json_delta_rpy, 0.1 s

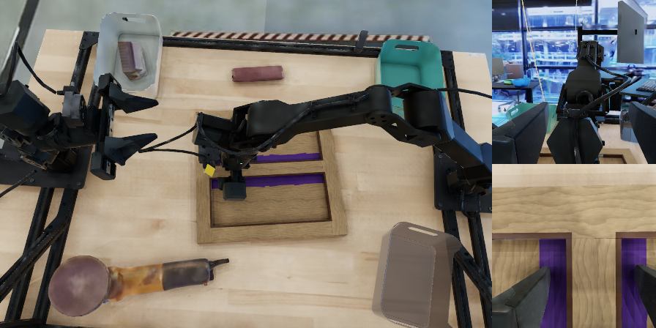R -2 84 26, -5 34 -94, 99 12 -1, 56. L -12 189 284, 12 -98 17, -99 -12 0, 56. Camera -276 25 795, 36 1 -93, 6 -100 1

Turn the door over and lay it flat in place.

{"right": {"position": {"x": 0.5, "y": -0.1, "z": -0.2}, "grip": 0.20}}
